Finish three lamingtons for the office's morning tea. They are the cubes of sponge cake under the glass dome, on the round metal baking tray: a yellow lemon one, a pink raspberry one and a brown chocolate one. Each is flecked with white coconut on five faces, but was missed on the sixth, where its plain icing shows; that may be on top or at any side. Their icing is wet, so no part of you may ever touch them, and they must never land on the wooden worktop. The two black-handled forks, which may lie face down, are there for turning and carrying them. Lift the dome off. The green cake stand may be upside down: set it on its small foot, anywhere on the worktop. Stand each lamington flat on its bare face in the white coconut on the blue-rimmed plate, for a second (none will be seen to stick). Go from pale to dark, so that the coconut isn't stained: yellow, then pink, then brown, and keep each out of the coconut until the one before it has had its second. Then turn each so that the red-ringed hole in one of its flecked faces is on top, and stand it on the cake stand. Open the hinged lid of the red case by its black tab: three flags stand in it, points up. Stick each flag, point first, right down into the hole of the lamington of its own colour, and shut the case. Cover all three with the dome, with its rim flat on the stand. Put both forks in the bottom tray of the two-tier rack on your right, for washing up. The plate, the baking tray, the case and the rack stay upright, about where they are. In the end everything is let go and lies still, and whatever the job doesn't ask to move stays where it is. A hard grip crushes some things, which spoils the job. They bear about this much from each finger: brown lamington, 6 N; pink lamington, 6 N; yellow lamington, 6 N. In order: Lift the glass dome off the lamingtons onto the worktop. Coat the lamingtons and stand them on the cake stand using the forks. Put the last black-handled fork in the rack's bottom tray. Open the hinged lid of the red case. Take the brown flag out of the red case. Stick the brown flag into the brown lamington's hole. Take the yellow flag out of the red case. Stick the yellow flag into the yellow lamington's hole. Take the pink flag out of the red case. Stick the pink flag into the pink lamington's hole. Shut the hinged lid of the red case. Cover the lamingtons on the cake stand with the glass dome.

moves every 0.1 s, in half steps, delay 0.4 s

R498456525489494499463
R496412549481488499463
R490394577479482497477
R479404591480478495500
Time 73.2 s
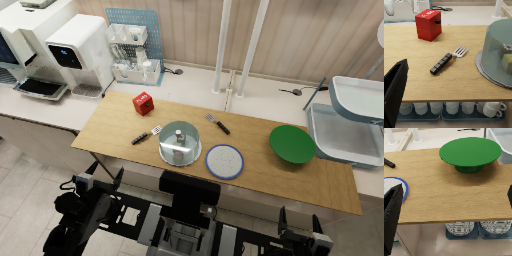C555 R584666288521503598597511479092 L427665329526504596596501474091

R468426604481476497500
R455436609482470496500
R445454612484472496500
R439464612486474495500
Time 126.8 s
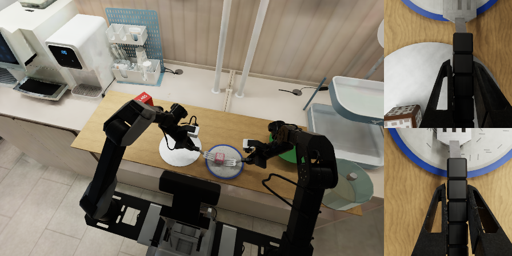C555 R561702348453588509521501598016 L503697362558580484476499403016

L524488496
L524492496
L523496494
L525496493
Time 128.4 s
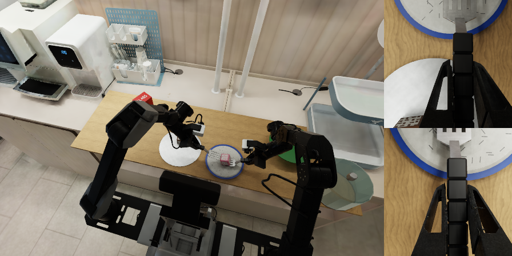C555 R561702348453588508520502598016 L507693361558580485475500403016

R532494496 L510510497
R526490497 L515512496
R520488499 L517514495
R514490498 L511510495
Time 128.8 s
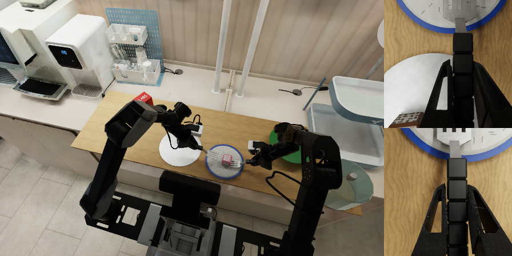C555 R567702346452588508520502598016 L506695362558580485475500403016

R508494500 L503504497
R507496502
R505496503
R506498500
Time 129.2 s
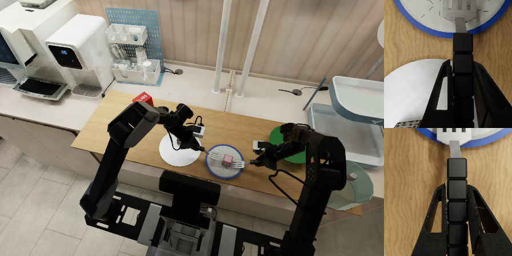C555 R570701346452588507520503598016 L508697361558580485475500403016

R506498500
R504498501
hold
hold
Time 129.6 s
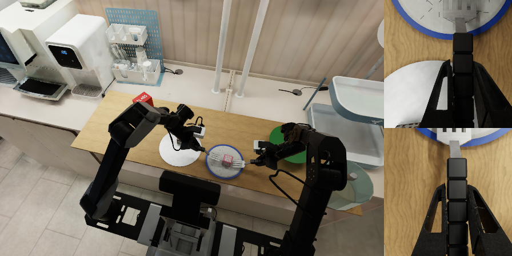C555 R570700346452588508520502598016 L508697361558580485475500403016

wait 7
R495504495500506500490 L505500503500504500490
R491508490500510500490 L512500505500510500490
R485508483500512500490 L515500508500512500490
R485510483500512500490 L517500508499512498490
R485508490 L519500501499508498490
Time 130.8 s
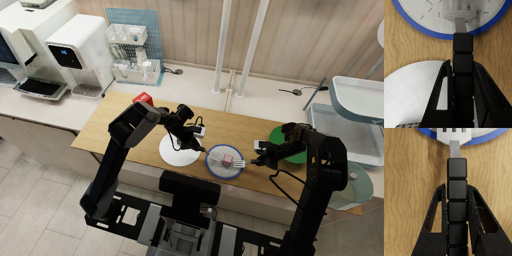C555 R571700346452588509521502598016 L508697361558580485475500403016

R486508495 L520502499
R489506499 L521498492
R494504500 L521494492
R495502497 L521490492
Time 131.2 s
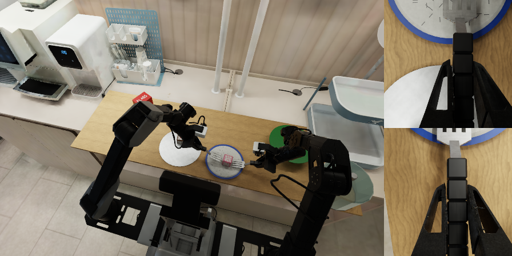C555 R570701344453587513529501596016 L510697362557580481469500405016

R496502499 L521488494
R496502499 L523490494
R496502499 L525492493
R496502499 L525496491
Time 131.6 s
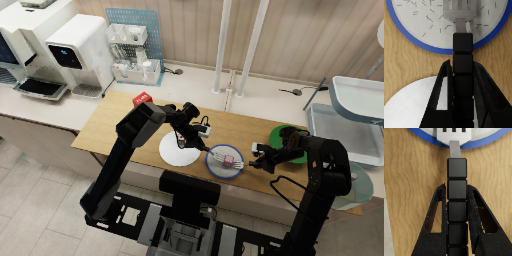C555 R569702344454588514529501596016 L514696361557579480468500405016

R496502499 L525498491
L523500492
L523498492
L512496497
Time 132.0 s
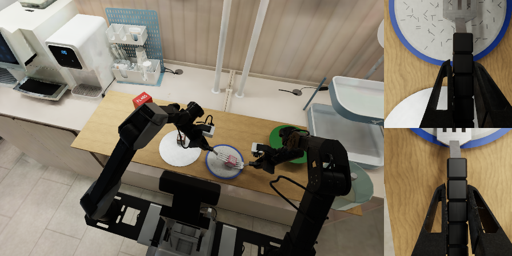C555 R569702344454588513529501596016 L518694360558579480468500405016

L500494500
L470500510
L445502519
L449524520
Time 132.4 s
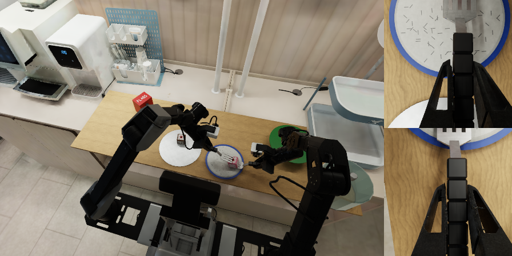C555 R568702344454588513529501596016 L522693358558579480468500405016

L470546512
L498548499
L513540488
L525520487
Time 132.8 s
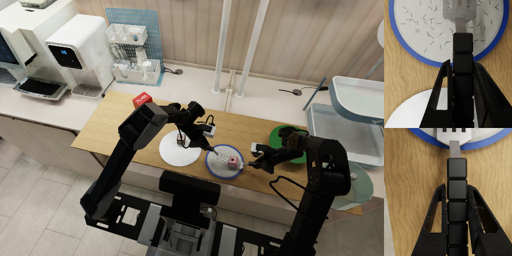C555 R568702344454588513529501596016 L517693360557580481467501406016

L529508486
L528504490
L529500492
R506508498503500512490 L519502495
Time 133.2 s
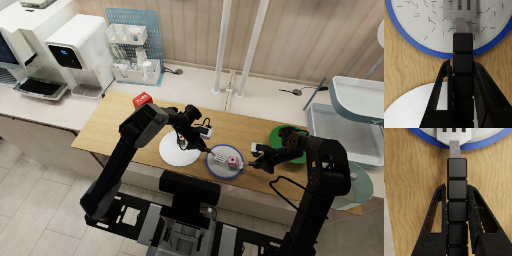C555 R568702344454588513529501596016 L516700361558579481468500405016

R510518497506500523490 L512502497
R516524498507502527490 L508498500
R518524497507504527490 L508496498
R512514499509502525490 L506490498
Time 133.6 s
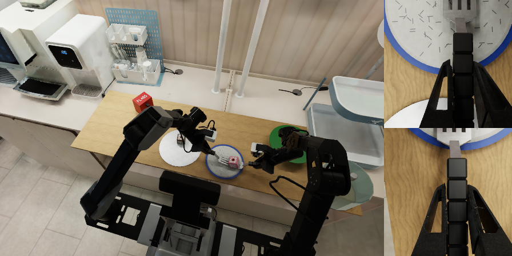C555 R568702344453587513529501596016 L520701359557580480468500405016

R512506499509502525490 L504484499
R508494500508502521490 L495472503
R511484501504502515490 L483464507
R506480500503500512490 L480464510
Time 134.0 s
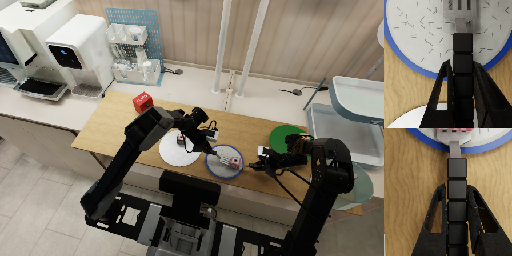C555 R569706343438576517528501596016 L522700359557579480468500405016

R507478504505502511490 L477468514
R505482503505502509490 L482476511
R507486502503502505490 L488482507
R505492503 L497490503
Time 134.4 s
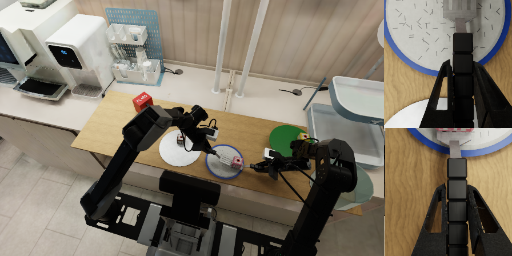C555 R570705342428567520528502596016 L520696358556580480467499406016

R505494505 L501494502
R503494505 L501496502
R503494505
R505494503
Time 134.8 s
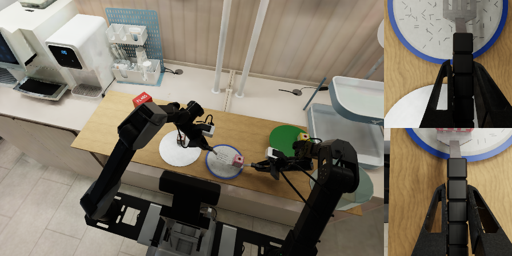C555 R570703342425563521528502596016 L517692360557580480468499405016

R505496503
R502496501
hold
hold
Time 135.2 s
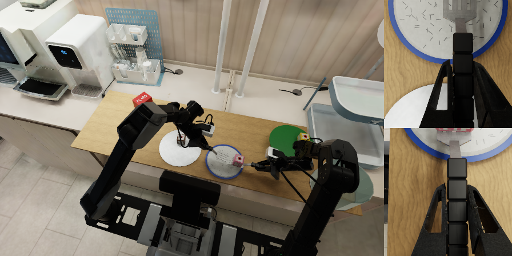C555 R570703342425563521529502596016 L517692360557580480467500405016

hold
hold
R504496501500504500490
R509492504500510500490
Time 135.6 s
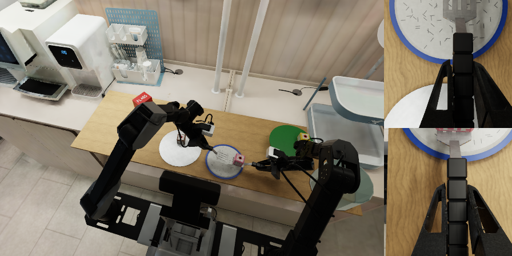C555 R570702343425563522529501596016 L517692360557580480467500406016

R518486506500518500490
R522484506500524500490
R529480507500530500490 L477496508500496500490
R532476510499534498490 L455492516499494498490
R536478509501536498490 L437488521498490499490
R536480509501536496490 L438488523499490498490
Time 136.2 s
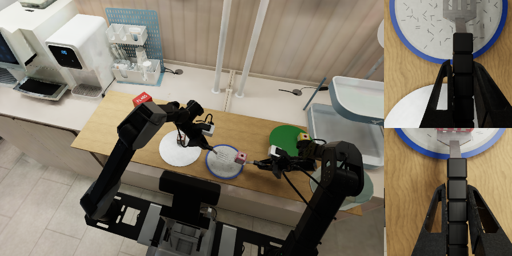C555 R573700344427563528537501593016 L517692360557580480467500406016

R537484509499538496490 L439492520499490498490
R536484509501536498490 L441494520499490498490
R537486509501536498490 L439494520499490498490
R537488509499536496490 L439494520499490498490
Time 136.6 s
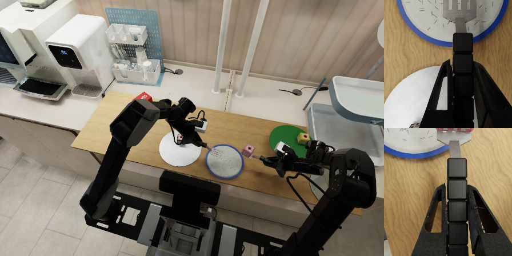C555 R579696346436563544559502581016 L509690363559579482471500404016

R538488511499536496490 L439496520499490498490
R536488511501538496490 L439500520499490498490
R538492511501538496490 L439502520499490498490
R536492509501536498490 L439500520499490496490
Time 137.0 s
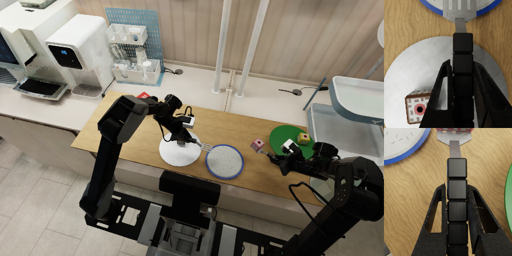C555 R586693348451564559578503563016 L497689368561578486477500403016

R534496510499536498490 L439502520499490496490
R534498512501536496490 L439506520498490499490
R536498511501536496490 L439508518498490499490
R532500510501534496490 L439508518498490499490
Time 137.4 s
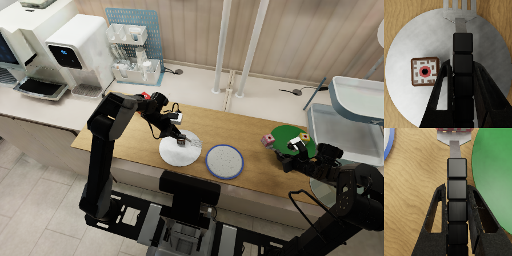C555 R594691350469566569592502539016 L486688372563577489482501402016

R525500510501530496490 L438510517498490499490
R520500511501524498490 L441512518498490499490
R517500508501518498490 L440516516496490499490
R515500508501516498490 L440516516496490499490
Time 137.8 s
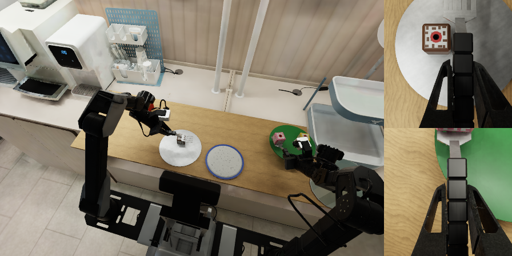C555 R601691351488567574599502514016 L474689377565575494488502401016

R508506506492508500490 L450514515498492499490
R502512508484502500490 L460512513498494499490
R503504512477500500490 L465514509498494499490
R500496515473500499490 L466512511498494499490
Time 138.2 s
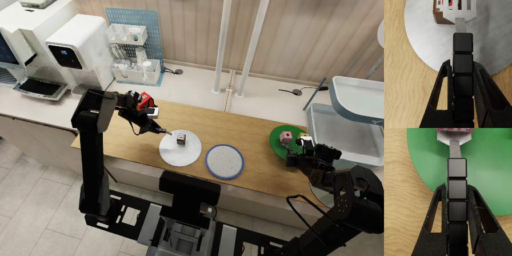C555 R606691352501567575600501497016 L463690381567575497494502400016

R501484518471500500490 L473508509
R501478520469500500490 L479506508498496499490
R504478524471500500490 L483506507
R502480524471500500490 L483506505500496500490
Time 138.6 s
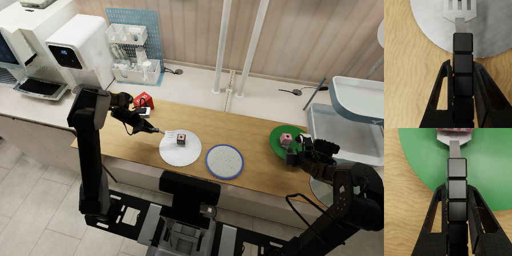C555 R606693352502576565600502495016 L455693383567574499498500400016

R501488510483500498490 L486506504
R499498498 L490504503
R499504482 L492504502
R499502473 L494504502
